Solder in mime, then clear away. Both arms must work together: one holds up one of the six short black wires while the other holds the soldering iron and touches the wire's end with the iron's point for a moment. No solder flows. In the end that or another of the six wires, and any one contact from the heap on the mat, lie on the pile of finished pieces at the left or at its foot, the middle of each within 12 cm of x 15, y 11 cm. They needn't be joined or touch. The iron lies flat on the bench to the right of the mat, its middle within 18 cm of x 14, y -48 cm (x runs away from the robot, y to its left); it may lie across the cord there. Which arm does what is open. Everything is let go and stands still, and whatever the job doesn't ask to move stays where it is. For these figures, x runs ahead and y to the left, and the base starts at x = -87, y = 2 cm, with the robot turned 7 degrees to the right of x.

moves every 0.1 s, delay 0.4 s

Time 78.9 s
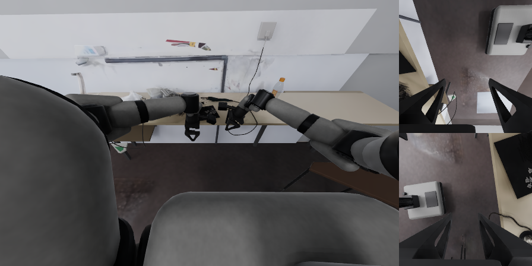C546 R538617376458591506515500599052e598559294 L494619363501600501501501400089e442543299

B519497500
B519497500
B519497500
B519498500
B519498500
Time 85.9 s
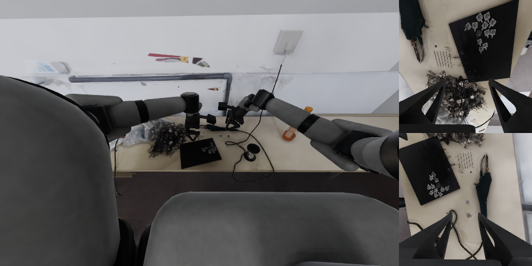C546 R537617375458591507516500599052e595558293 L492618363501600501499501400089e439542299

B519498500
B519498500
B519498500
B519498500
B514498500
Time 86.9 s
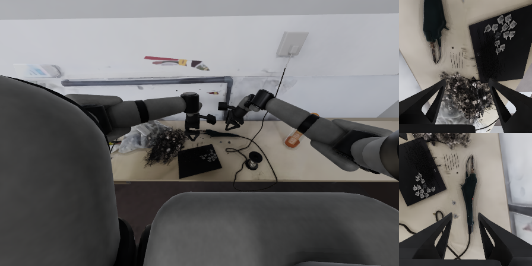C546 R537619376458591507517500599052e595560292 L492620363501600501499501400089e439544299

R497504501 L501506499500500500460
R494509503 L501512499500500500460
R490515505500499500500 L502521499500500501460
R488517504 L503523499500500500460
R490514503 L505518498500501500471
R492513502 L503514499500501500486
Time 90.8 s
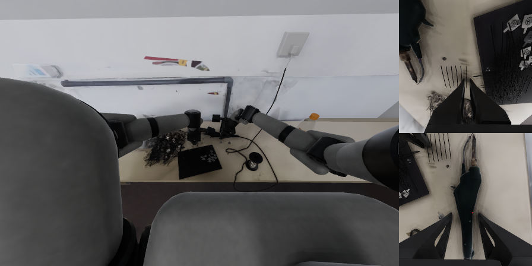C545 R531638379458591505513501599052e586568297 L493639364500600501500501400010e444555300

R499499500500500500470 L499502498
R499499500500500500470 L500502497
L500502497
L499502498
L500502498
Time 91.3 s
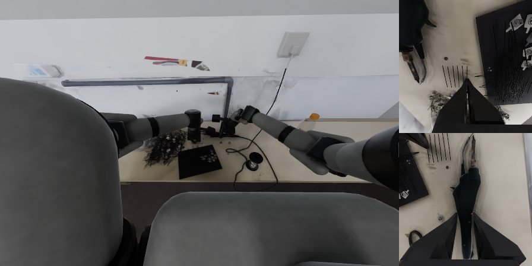C545 R531638379458591506513500599032e586568297 L493639364500600501500501400000e444555300

L500501498
L500501498
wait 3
R500491500 L500498499
R500482500 L500494499
R503474497500502499490 L501490500501494498500
R506468494499504498490 L501485503502488496500
R510471487499506497490 L502483510504484495500
R514476481499506496490 L501481515505483495500
R515483477499506496490 L503484515505484495500
R516486482499506496490 L504488513504486495500
R512489486500504498490 L504489512504489496500
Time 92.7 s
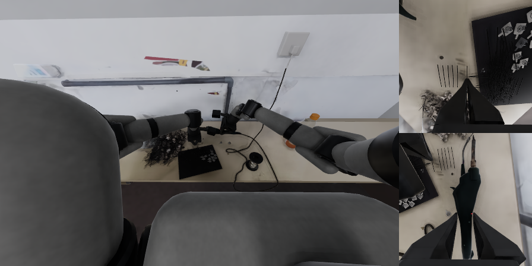C545 R531628377460591507517500598032e590565295 L494638362503600499510498401000e444556300

R507491489500504498490 L506488514504488496500
R503493489499504498490 L506488516504487495500
R501496492499503498490 L505489514504490496500
R501500497 L503491511503491497500
R502502501 L504491512504490497500
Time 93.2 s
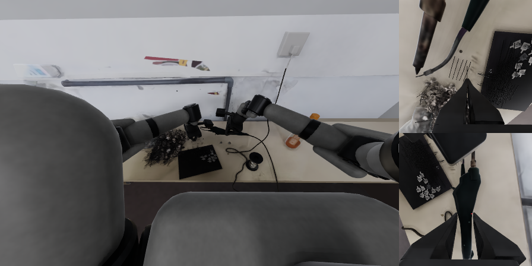C545 R536621367465593509525500597032e598561291 L493634366510599504535500406000e444560299

R502504502 L504489515504489497500
R502504501 L504490510503493498500
R501504501 L504490510503494498500
R502505501 L501490512504491497500
R502506501 L502490513504491497500
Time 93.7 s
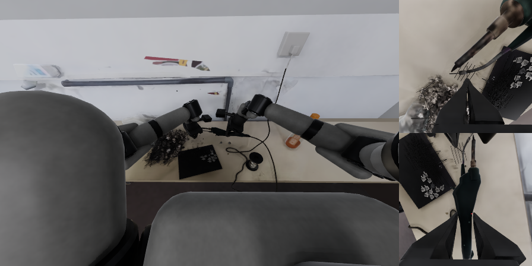C545 R536620364467594509528501596032e599560290 L494633370515599509552500415000e446566299

R502505501 L503492509503495499500
R502503501 L502492506
R502502502 L499491507e499493503
R502502502 L497492507
R502502501 L497491509
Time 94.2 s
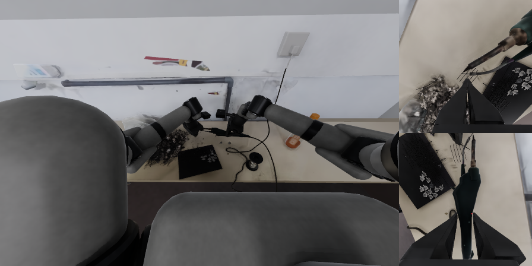C545 R536621365467594509528501596032e599560290 L496632372518598512562499422000e448570298

L495492508
L497494506
L498497503
L499498502
hold
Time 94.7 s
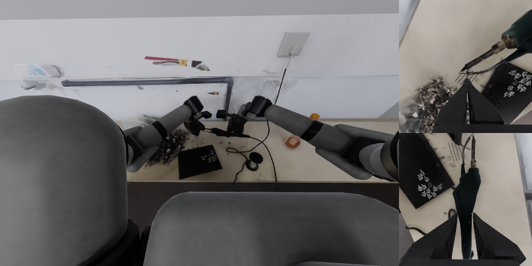C545 R537621365468594509529500596031e599561290 L497631373518597513563499422000e449569299

hold
hold
hold
hold
R499501499
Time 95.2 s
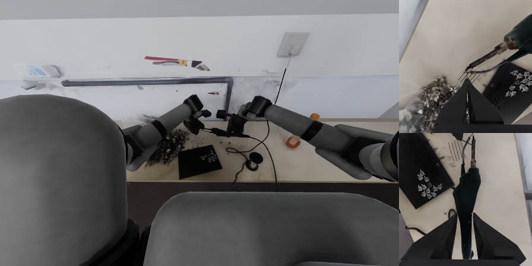C545 R537621365468594509529500596032e599561290 L496630374517597515563500422000e449569299

R499503498
R499506498
R499508499
R499508500
R498506500
R497503500
R497502500
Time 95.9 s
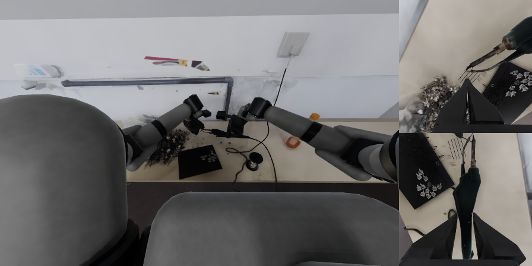C545 R537623365468594509529500596031e599561290 L496630373517597514563500422000e449569299

R498501500
R498501500
R498501500
R498501500
R498501500
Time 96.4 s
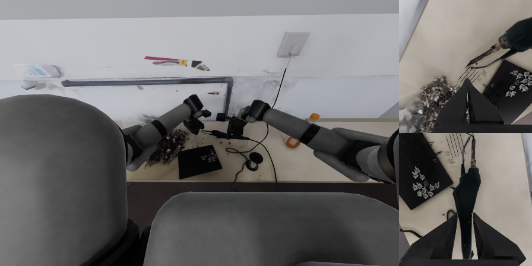C545 R537626365468594509529500596031e599562290 L496630373517597514563500422000e449569299

R498501500
R498501500
hold
hold
hold
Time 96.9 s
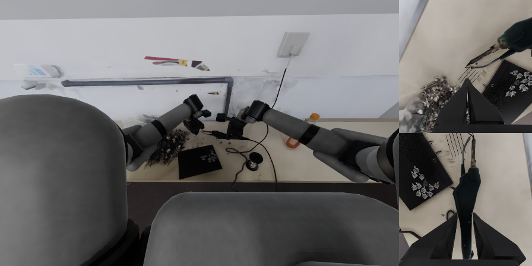C545 R537626365468594509529500596031e599563290 L496630373517597514563500422000e449569299

hold
R504497500
R509493499
R523494500500498501490 L495500493501499500500
R535496502500496502490 L490500487502497501500
R534498501 L490501486501496502500
R531502502499497502490 L485503482501494502500
R532504506499495503490 L482500478503493502500
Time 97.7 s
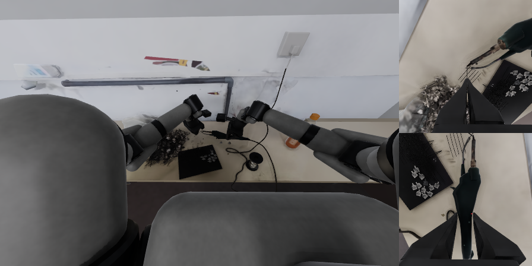C545 R538626365467594510528500596031e599562289 L496629373517597515563501422000e448569298

R537503509499494503490 L477502473504493503500
R529503505498497501490 L484506480501495503500
R525504507499497502490 L483505482501495503500
R526505511499494503490 L479502483503493503500
R534505516500495503490 L473504479504493504500
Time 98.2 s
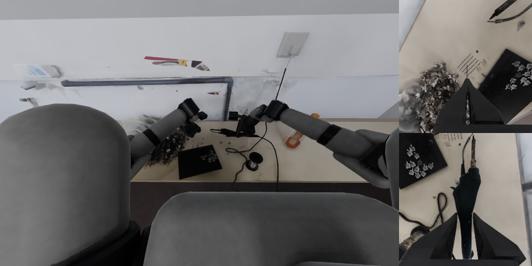C545 R553625368463592509519498598031e605559285 L490628366513597522569507428000e443575292

R524504510499497501490 L482507482501495503500
R512507507499497501490 L486509485501497502500
R508510506500497502490 L485507490502497501500
R511511507 L483509489502496501500
R512509505499499501490 L486509490501497502500
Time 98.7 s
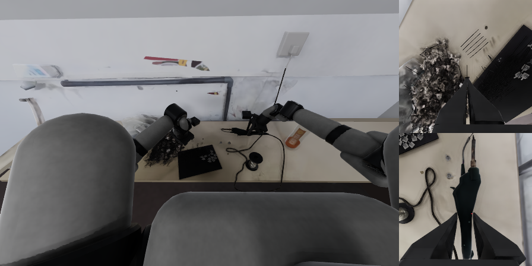C545 R569628374460591506513499599031e606559284 L480630357505596528575515436000e435578283

R508508503 L491506493501498501500
R502506502 L494505497
R500505500 L496505499
R500505500 L498506499
R501506500 L497507498
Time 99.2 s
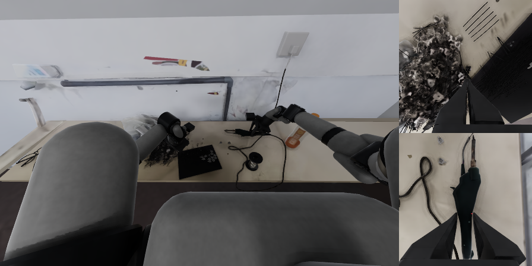C545 R574633377459591505509499600031e603562287 L474634352502596529578517440000e432582276

R502506501 L497508498
R501505501 L497509497
R501502500 L498507496
L499504497
L500503498
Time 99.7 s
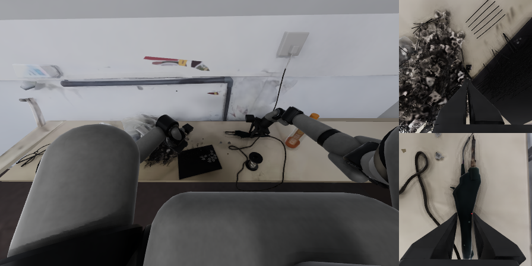C545 R575637377458591504508500600031e601564288 L472636353501595532579519441000e431582275

L500502498
L500503498
L500502498
L501501499
L500501499
hold
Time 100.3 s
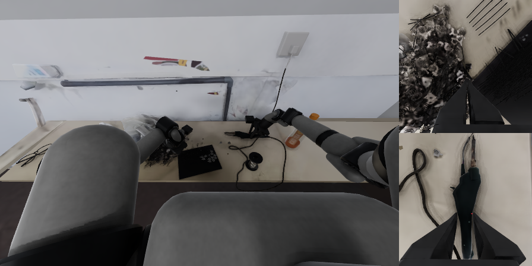C545 R575638377458591504508500600031e601564288 L471637352501595531579519441000e431582274

R500500500500500500522 L500500499500500500514
R500500500500500500522 L501500500500500500513
R500500500500500500521 L500500500500500500510
R500501500500500500505
hold
hold
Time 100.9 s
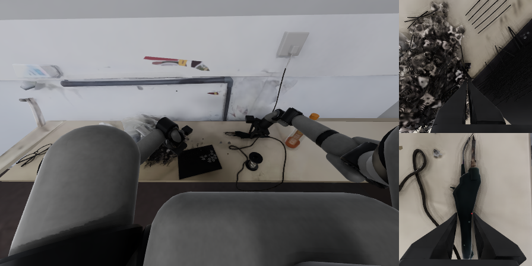C545 R575638377458591504509500600040e601564288 L471638351501595531579519441006e431582274

hold
R500493500 L501491500500500500506
R500487500 L501484500500500500506
R499478499 L508478499499504501505
R502473498 L515474500498507501500
R502470495 L526480497495512502500
R501471491 L526490497494514504500
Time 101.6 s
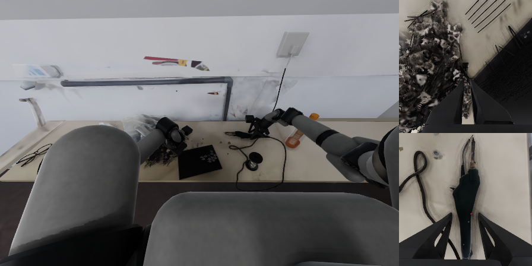C545 R574637378457590504508499600052e601564288 L471637351500595530578518441014e431581275

R501477484 L527496496493516503500
R501481479 L531494498493516502500
R500484476 L531491502495516503500
R501486476 L532492502495516503500
R501491475 L533493500494516502500e524457529
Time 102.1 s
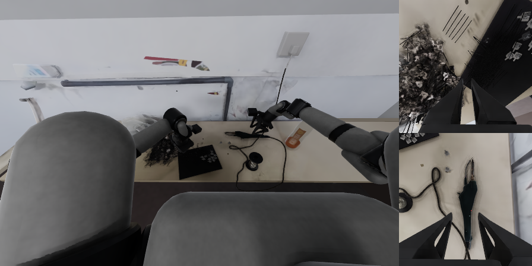C545 R573623374457590504508499600052e607557283 L484631346503598518563512423017e432570285

R501493478 L529493502496514502500e525460525
R502495485 L522491504498510501500
R502498490 L519494502498507500500
R501499492 L516499499498506501500
R499500493 L515500499498505501500
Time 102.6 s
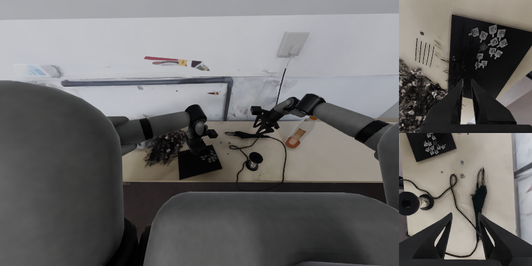C545 R572615365457590504507499600052e614550277 L497631343501600505542504409017e439555297

R500500494 L514499500499505500500e514486508
R500500495 L511499502500504500500e512485507
R500501496 L506498503
R501502498 L505499504
R500503498 L504504501
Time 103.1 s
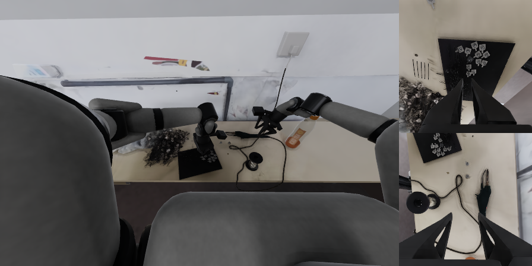C545 R572613361457590504507499600052e617546274 L505630342500600500531500405017e447547303

R500502498 L504507500
R500502499 L505508499
L503505499e505496502
L502502501e504494502
L501498503
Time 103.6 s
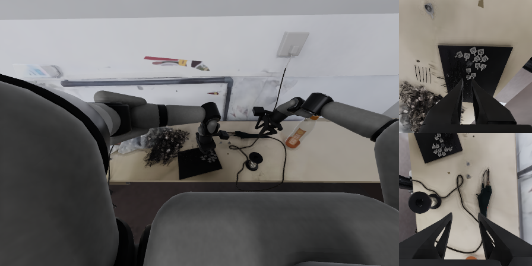C545 R572613360458590504508499600052e617546273 L507631343500600500529500404017e450544304

L502497504
L502498503
L502498503
L502498503
L501498502
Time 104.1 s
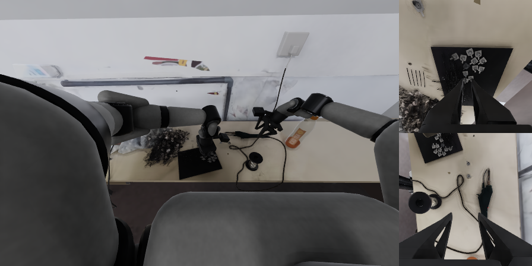C545 R572613360458590504508499600052e617546273 L507633341500600499529499404017e451544305

L501499502
hold
hold
hold
L502504501
L503507501
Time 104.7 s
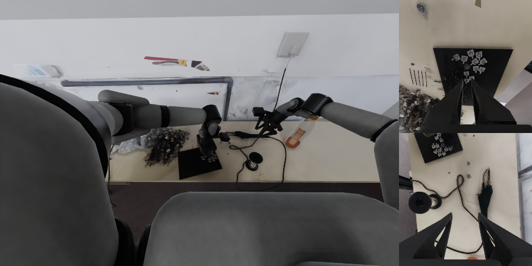C545 R572613360458590504508499600052e617546273 L508633342500600500529500404017e451544305

L504508501
L502508499
L501509499
L499509498e504498501
L499507498e504497501
L499505497
L500503499
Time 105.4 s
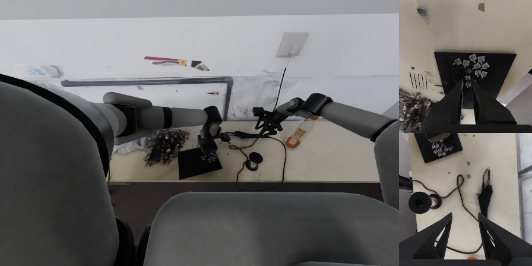C545 R572613360458590504508499600052e617546273 L509635343500600500529500404017e453545305

L500503498
L499502497499500500483
L499502497499500500483
L498502497499500501494
L498502497
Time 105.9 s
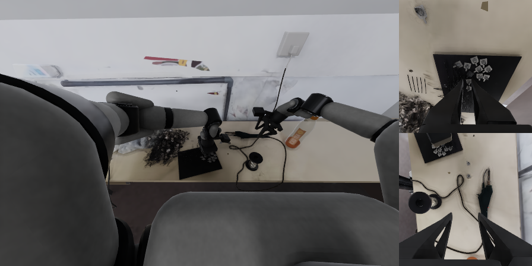C545 R572613360458590504508499600052e617546273 L509637344501600501529500404017e454545305

L499502497
L499502497
L499502498
L499502498
L499502498
L499501498
L499501498
L499501498
L499501498
L499501498
L499501499
hold
L499501498
L499501499
hold
L500494499
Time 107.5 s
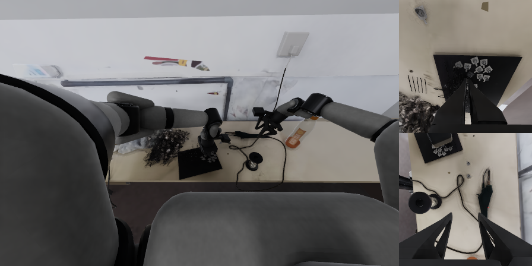C545 R572613360458590504508499600052e617546273 L509637344500600501529501404004e454545305

L500488499
L494480500501501499496
L488473506504501499496
L474478509508500499496
L467487508511500499496
L466493506510499499496
L467493507510499499496
L468493509512500499496
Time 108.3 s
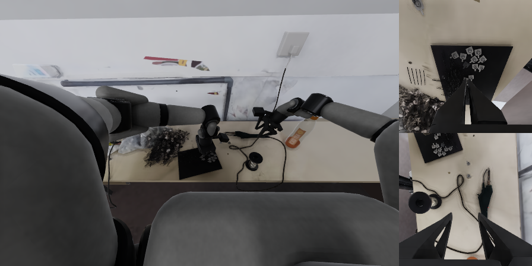C545 R572613360458590504508499600052e617546273 L505632341500600500528500404004e449541304

L468494508511500500496
L467493509511500500496
L468492510513501499496
L468492509512501499496
L473496509509500500496
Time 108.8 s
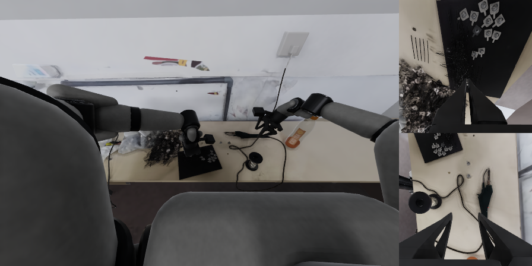C545 R572613360458590504508499600052e617546273 L488632340500599512529512405004e436536295

L481497510508500499496
L486498510507501499496
L488499507505501499496
L491498508505501500496
L495498509505500500496
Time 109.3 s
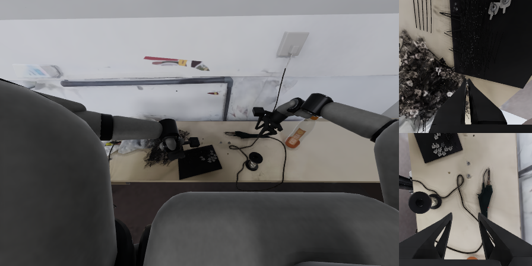C545 R572613360458590504508499600052e617546273 L473633340499597525529524407004e427532286

L497500510504500500496
L499501510503500499496
L500501510503501499496
L502501509503501499496
L502499510503501499496
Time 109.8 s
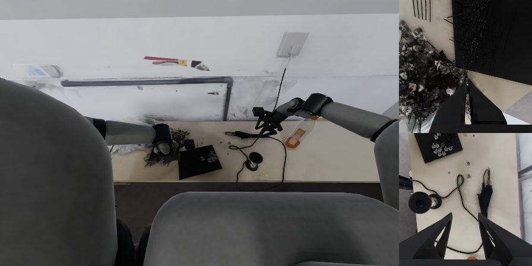C545 R572613360458590504508499600052e617546273 L468635340499596528529527408004e425532284

L503498509503501499496
L503498509503501499496
L502498508
L502498507
L502497507
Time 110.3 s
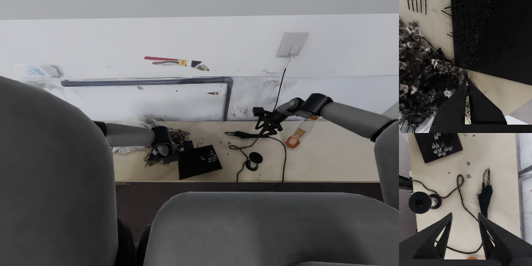C545 R572613360458590504508499600052e617546273 L466637340499596529529528409004e424533284

L502497507
L502497507
L502497507
L502498506
L502498506
L502498506
L502498506
L502497506
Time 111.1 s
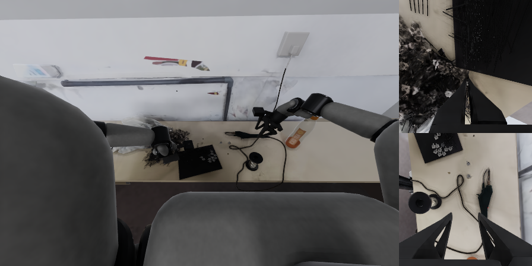C545 R572613360458590504508499600052e617546273 L466637341500596530529528409004e424533284

L502497506
L502498506
L502497506
L502497506
L502498506
L502498505502500500518
L502497506502500500518
L502497505501500500515
L502495506
L502496505
L502496505
L500497503
L500476498
L500455494
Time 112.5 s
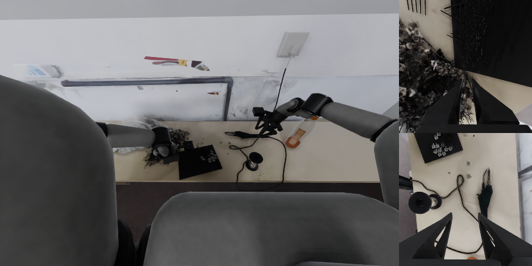C545 R572613360458590504508499600052e617546273 L467638341500595530529529409020e424533284

L498443487
L494447479
L495472481
L496491492
L497503495
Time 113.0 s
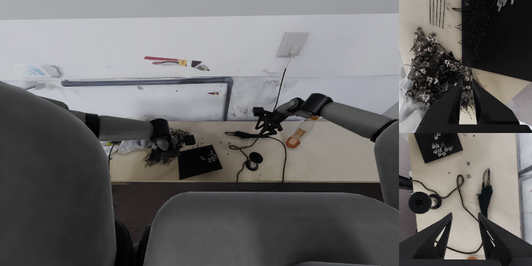C545 R572613360458590504508499600052e617546273 L469626341501595532528530409020e424527282

L498503495
L498503495
L499503496
L499502497
L499501498
hold
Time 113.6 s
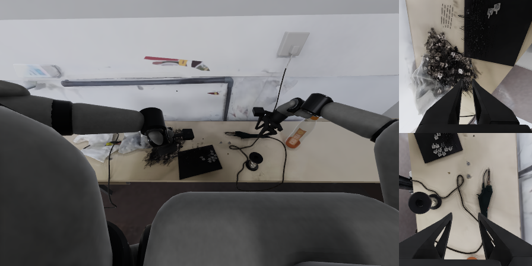C545 R572613360458590504508499600052e617546273 L468615337500595532528531409020e422519275

hold
hold
hold
hold
hold
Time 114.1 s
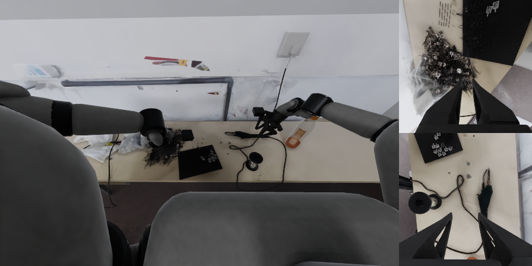C545 R572613360458590504508499600052e617546273 L467615336500595531529530409020e421519275

hold
hold
hold
hold
hold
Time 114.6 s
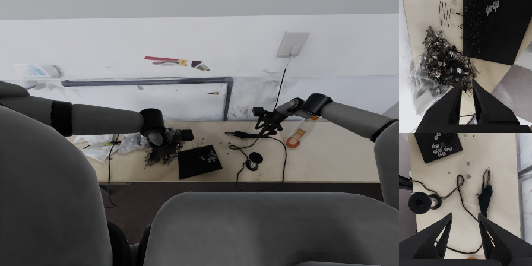C545 R572613360458590504508499600052e617546273 L467615336500595531529530409020e421519275

hold
hold
hold
